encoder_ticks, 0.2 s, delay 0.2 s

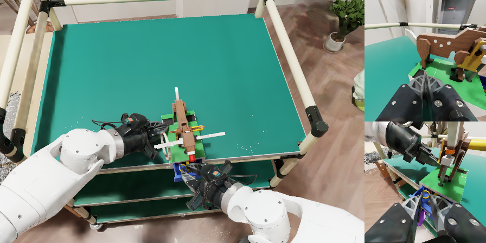R joints -47 -38 5 -105 59 7 -17, 453 -29 40, 65 57 -51, 67 -74 2, 19. L joints 34 -56 -7 -63 -59 1 -23, 575 19 50, 47 -75 -46, -85 -53 0, 0. Camera 179 6 746, 51 -5 -86, -9 -100 1
1515,1613,2107,853,2723,2128,1852,19,2434,1406,1973,1329,1382,2056,1787,0

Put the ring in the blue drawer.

1514,1612,2105,853,2721,2125,1852,34,2433,1408,1973,1328,1381,2062,1791,0
